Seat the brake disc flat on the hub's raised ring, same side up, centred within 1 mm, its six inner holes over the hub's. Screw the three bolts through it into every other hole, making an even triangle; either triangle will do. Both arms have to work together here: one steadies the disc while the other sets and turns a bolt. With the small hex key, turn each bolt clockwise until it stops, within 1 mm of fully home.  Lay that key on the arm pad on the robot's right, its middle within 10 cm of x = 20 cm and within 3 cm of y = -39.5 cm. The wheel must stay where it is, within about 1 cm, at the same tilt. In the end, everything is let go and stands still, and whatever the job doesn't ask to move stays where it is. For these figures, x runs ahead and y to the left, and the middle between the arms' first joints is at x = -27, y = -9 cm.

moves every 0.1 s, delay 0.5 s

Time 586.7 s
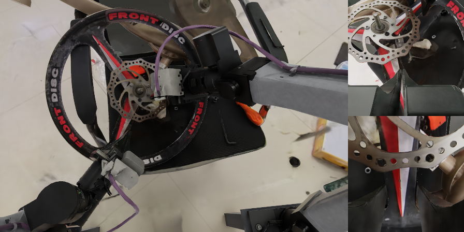C564 R509623333438572533484448584042 L479613297549504587573552457002

R501497501
R500497501
R499497501
R500497502
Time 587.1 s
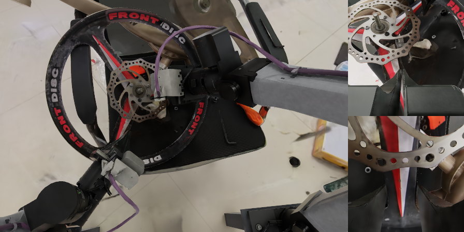C564 R509623333438571533484447584042 L479613297549504587573552457002

R500496502
R500496503501498500490
R500495504
R500495505
R500494506
R500494507501498500490
R500493508
